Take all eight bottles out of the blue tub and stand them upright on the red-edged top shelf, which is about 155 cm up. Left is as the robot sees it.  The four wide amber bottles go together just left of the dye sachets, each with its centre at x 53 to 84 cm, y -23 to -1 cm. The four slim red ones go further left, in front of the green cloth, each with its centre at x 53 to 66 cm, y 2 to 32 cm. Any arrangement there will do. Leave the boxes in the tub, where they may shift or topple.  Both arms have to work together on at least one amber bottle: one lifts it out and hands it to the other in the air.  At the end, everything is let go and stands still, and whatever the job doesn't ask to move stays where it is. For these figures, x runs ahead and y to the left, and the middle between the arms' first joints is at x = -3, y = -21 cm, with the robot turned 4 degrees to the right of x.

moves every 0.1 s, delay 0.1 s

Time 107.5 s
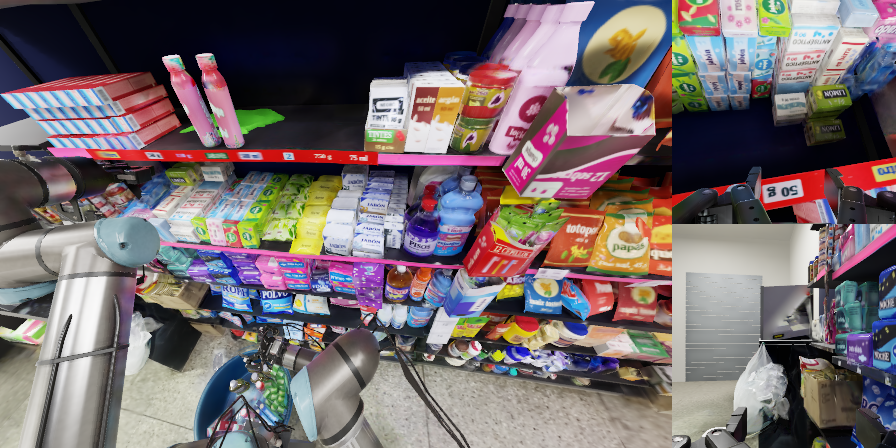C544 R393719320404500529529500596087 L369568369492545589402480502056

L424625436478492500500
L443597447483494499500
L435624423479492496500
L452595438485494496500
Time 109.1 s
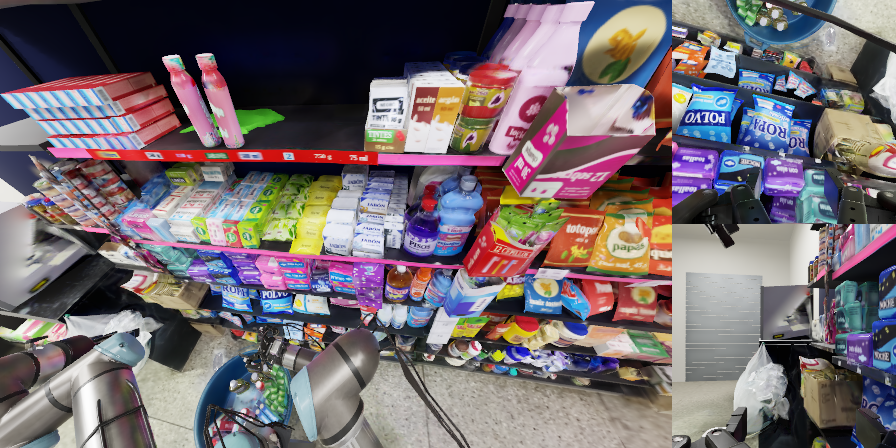C544 R393719320404500529529500596087 L335659305492581558401498488056

L503513487
L502506494
L501503497
L500502498
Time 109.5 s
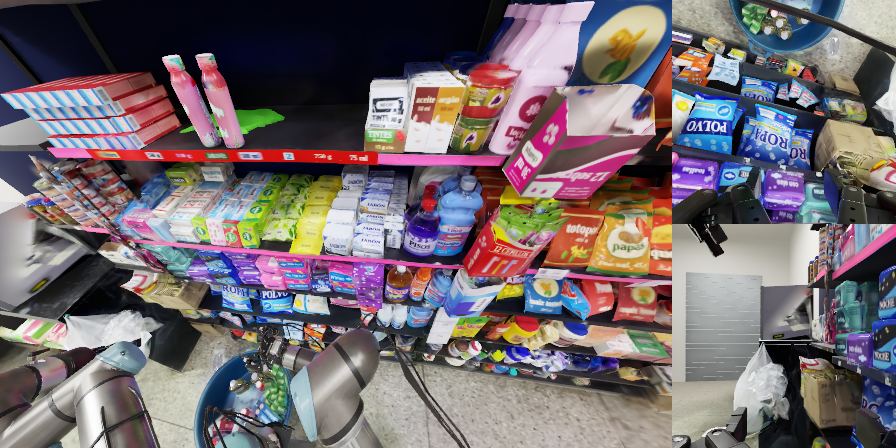C544 R393719320404500529529500596087 L336662302492581558401500487056

L500501498
hold
hold
hold
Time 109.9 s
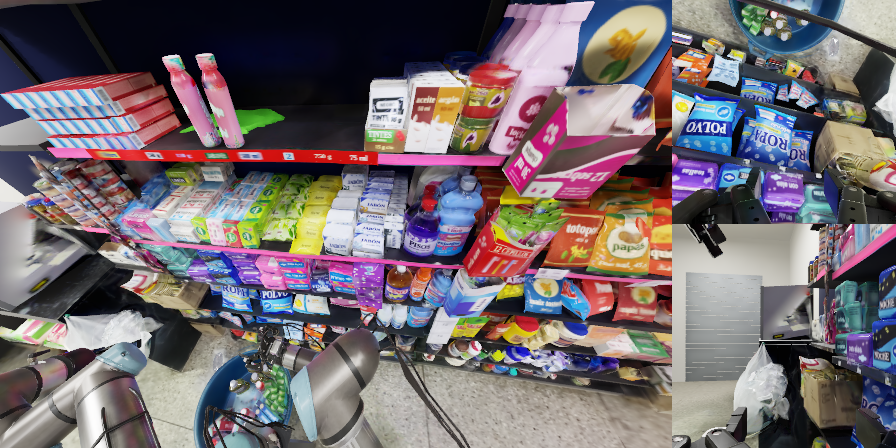C544 R393719320404500529529500596087 L336662302492582557401500487056

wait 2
L498501502
L494504505500499499500
L487510510499499498500
L478518516498497497500
L468526523497496496500
L459537529496494495500
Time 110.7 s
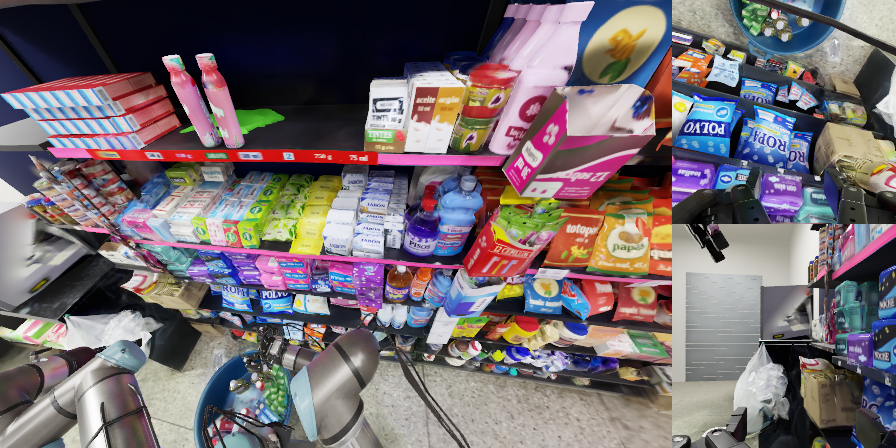C544 R393719320404500529529500596087 L333665304493582556401501486056

L451548535495493495500
L444560540494492494500
L439574544493491493500
L436588547492490493500
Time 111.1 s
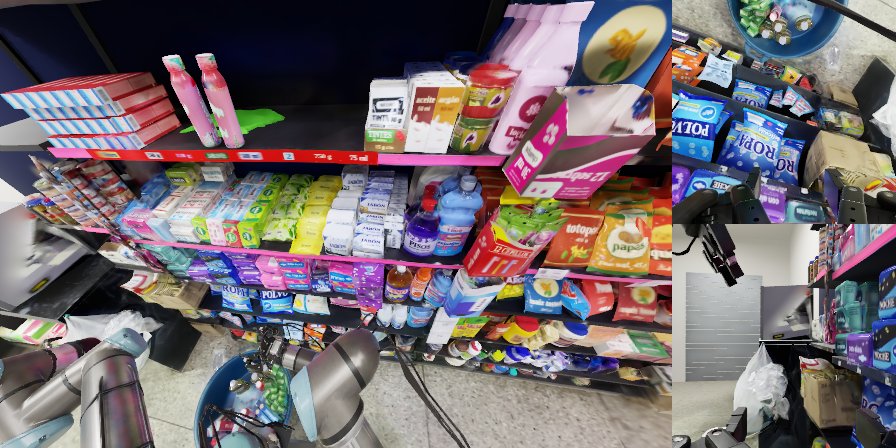C544 R393719320404500529529500596087 L321677313494585552402505480056

L435603548492489492500
L451583537493491494500
L453594536493491494500
L455608535492490494500
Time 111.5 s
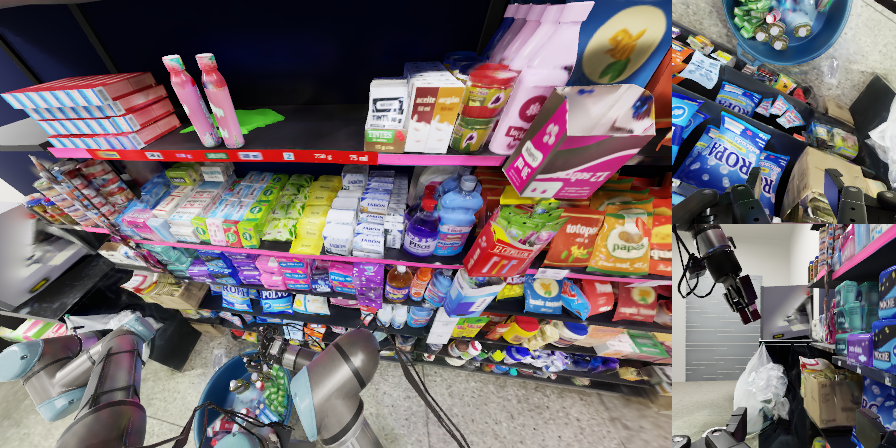C544 R393719320404500529529500596087 L306699323495589546405509471056

L454630535491489493500
L464607527493491495500
L468622524492490495500
L473636520491489494500
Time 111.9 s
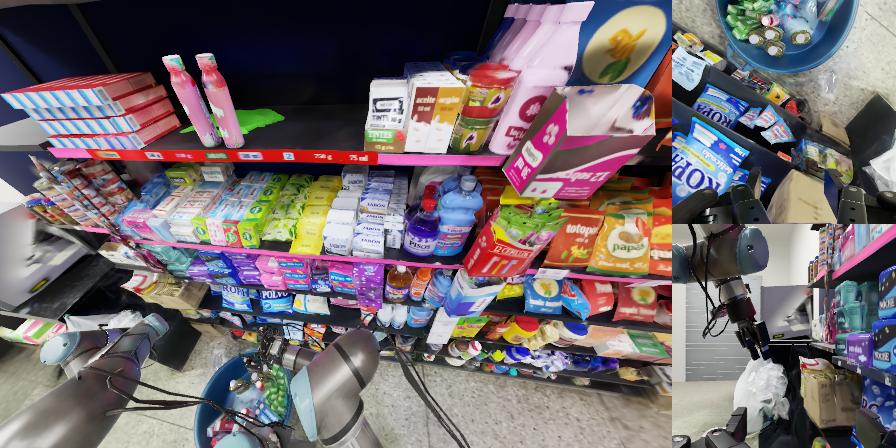C544 R393719320404500529529500596087 L296727330496592539408512463056

L481610515493491496500
L485628511492490495500
L492644504491489495500
L495617502493491496500
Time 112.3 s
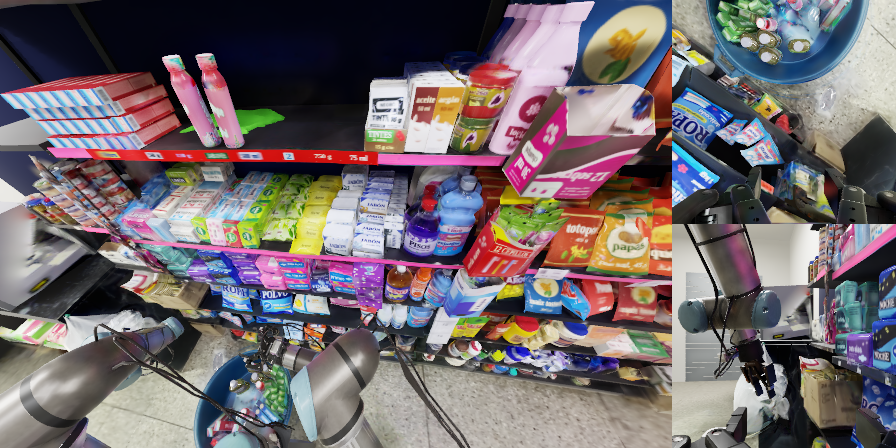C544 R393719320404500529529500596087 L291757334497594533412513454056

L502634495492490496500
L510646487491489496500
L510618488493491497500
L518632479492490497500
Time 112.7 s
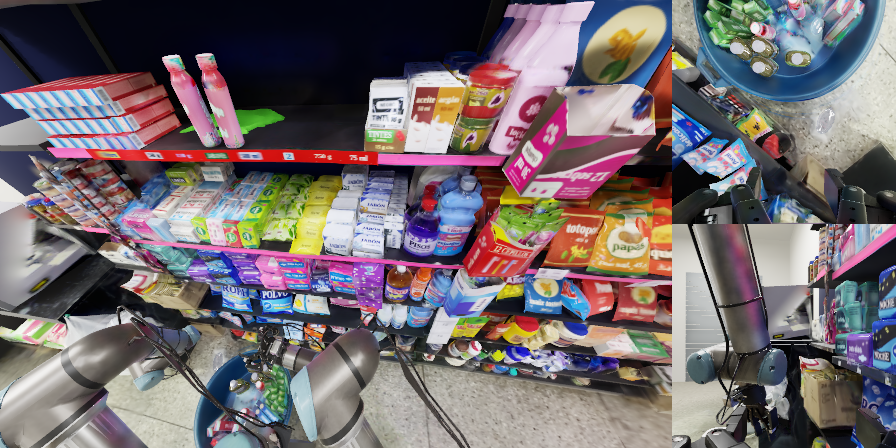C544 R393719320404500529529500596087 L292789332498597526417513446056

L527641470491490497500
L524613474493492497500
L533623464492491497500
L541627455491490497500
